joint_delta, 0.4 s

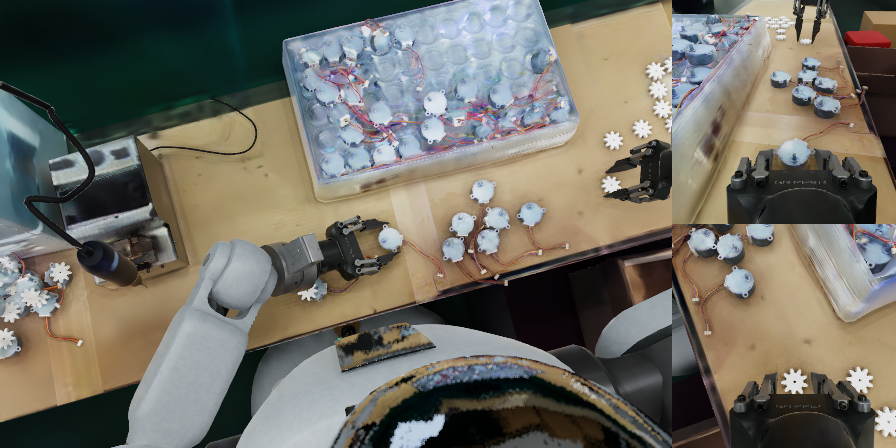R joints -103 -20 2 97 44 9 -24, 240 -482 16, 12 29 -95, 92 -40 -1, 40. L joints 81 -65 1 -109 13 20 49, 243 -98 15, 9 -81 -57, -99 -11 -1, 50. Camera 97 34 1014, 19 -5 -98, -25 -97 0

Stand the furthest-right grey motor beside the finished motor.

R499499503497498498500501 L500500500500500500500485
